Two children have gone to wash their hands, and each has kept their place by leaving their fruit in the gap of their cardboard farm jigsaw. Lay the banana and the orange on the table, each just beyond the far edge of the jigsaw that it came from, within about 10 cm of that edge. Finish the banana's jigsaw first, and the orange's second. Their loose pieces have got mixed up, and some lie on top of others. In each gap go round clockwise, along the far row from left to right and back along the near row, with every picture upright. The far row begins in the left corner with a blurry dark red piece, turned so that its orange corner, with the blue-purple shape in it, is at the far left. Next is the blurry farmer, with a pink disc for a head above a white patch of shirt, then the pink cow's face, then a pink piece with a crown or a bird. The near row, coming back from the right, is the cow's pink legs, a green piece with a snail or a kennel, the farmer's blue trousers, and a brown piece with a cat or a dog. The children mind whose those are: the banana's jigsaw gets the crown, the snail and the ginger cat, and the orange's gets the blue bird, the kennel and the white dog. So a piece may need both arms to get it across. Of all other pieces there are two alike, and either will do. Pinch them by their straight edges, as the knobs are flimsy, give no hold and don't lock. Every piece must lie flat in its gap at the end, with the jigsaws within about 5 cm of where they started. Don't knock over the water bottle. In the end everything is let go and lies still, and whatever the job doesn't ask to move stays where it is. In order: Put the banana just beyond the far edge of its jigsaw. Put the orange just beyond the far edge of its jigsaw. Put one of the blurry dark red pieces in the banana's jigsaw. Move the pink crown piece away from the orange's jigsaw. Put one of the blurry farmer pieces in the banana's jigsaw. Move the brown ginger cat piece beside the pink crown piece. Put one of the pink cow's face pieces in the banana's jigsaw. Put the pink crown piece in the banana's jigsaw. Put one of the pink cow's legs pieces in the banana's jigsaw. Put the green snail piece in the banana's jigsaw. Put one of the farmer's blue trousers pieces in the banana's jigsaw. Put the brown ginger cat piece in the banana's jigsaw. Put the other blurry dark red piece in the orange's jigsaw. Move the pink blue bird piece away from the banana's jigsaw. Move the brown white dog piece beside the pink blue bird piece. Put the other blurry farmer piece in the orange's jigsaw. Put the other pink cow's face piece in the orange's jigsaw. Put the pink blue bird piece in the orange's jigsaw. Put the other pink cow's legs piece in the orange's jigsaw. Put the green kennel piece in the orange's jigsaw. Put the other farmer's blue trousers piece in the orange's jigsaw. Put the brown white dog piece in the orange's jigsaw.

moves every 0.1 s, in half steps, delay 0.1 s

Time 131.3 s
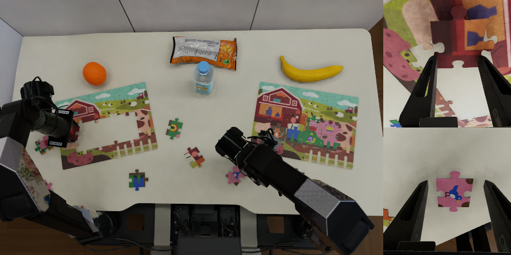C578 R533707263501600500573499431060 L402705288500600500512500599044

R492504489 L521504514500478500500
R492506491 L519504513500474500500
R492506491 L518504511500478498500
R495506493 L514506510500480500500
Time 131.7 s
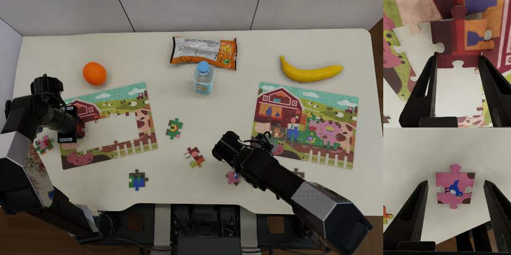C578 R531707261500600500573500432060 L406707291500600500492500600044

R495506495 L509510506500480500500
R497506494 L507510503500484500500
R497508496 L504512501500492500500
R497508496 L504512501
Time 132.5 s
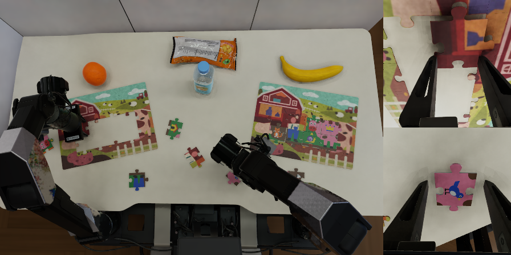C578 R530709260500600500573500432060 L407710293500600500478500598044

L504498501
L504496499
L502498500
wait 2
R498506500 L498502500500502500507
R498512500 L494506499
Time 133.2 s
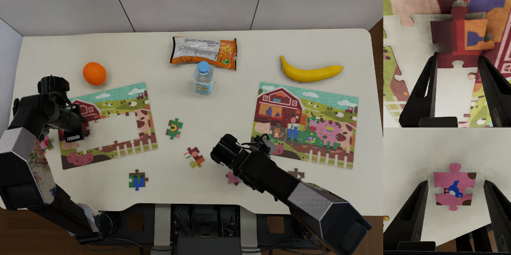C578 R530709260500600500573500432060 L407710293500600500479500598044

R500510500 L494506499
R502512500 L496506499
R500514500 L496508501
R502512500 L496506501
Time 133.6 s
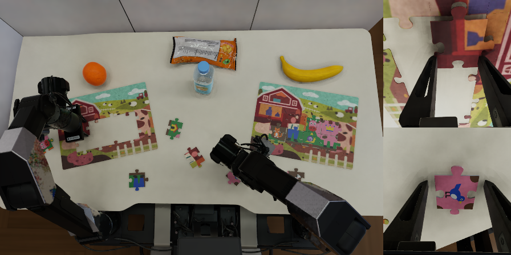C578 R530711260500600500573500432060 L407711293500600500479500598044

R502506500498500500479 L496504499
R500504500500500500479 L496502499
R500502502500500500487
R498502502500500500495
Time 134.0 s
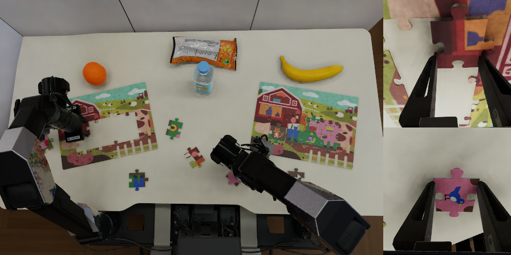C578 R530712259500600499573500432044 L407711293500600500479500598044

R498502502500500500495
R499502504500500500495
R498502502500500500505
hold
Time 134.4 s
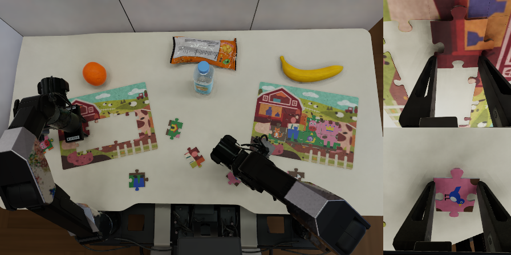C578 R530712259500600499573500432044 L407711293500600500479500598044

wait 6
L500500500500500500514
L500500500500500500509
L500500500500500500505
hold
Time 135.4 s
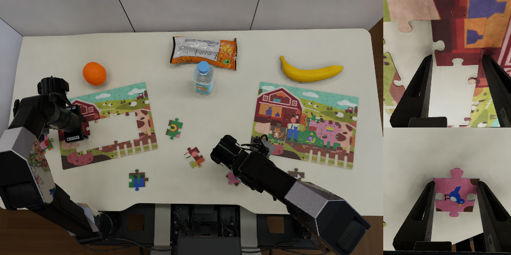C578 R530712259500600499573500432044 L407711293500600500479500598053

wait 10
R498488502 L500476500
R498474502 L500452500
R481470497500484500500 L500432502
R462470495500468500500 L501426504
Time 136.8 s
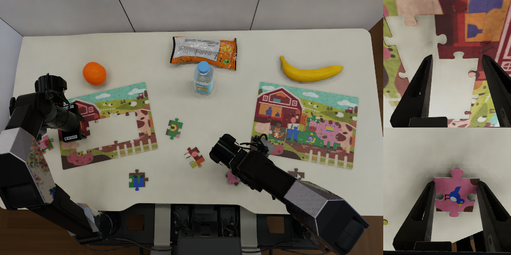C578 R530710260500600499574499433044 L407707293500600499479501598053

R448480491500460500500 L500452502
R447490489500458500500 L500480502
R449494489500458500500 L502496498
R451496489500460500500
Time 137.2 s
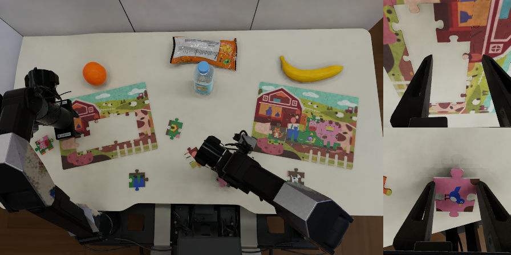C578 R522708259500600500588500452044 L407699293500600501479499598053

R470496491500476500500
R476498492500476500500
R476498492500470500500
R478498492500476500500
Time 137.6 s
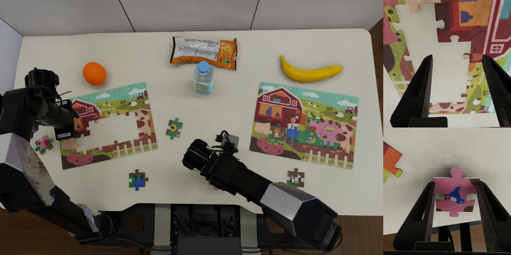C578 R514708258500600500597500475044 L407699293500600500479500598053

R484504493500476498500
R487504494500470498500
R489504494500476500500
R495506495500480500500
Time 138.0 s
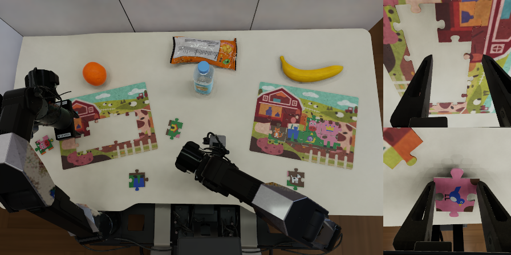C578 R510709257500600500600500491044 L407699293500600500479500598053

R499508496500478500500
R501508496498482498500
R503510495498492498507
R503510495
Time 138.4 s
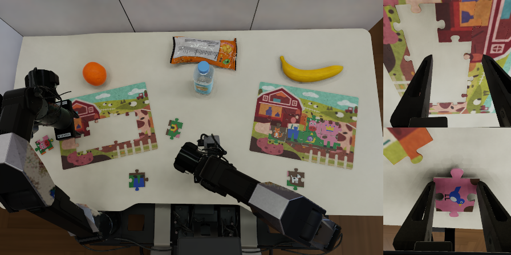C578 R509711257500600500600500505044 L407699293500600500479500598053

R503504495
R503498495
R503498495500500500514
R503498495500500500510
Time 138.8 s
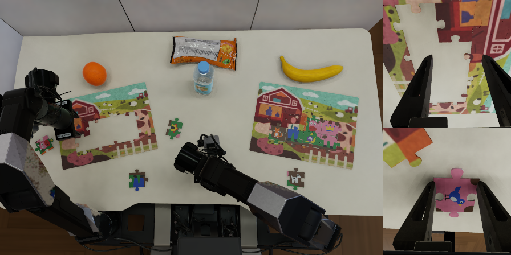C578 R509712257500600500600500505044 L407699293500600500479500598053

R505498495500498498505
R504498497
hold
hold
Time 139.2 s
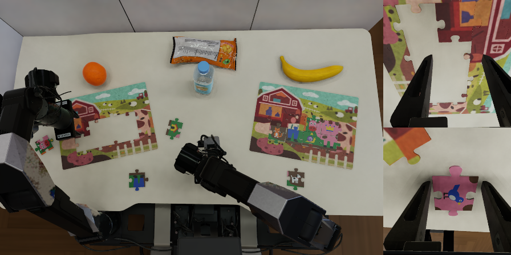C578 R509712257500600499600500506054 L407699293500600500479500598053

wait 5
R500490500 L524502496498510498500
R500482500 L547504489498520500500
R514474501500502502509 L565504486500528500500
R529472503500504502509 L567500486502532500500
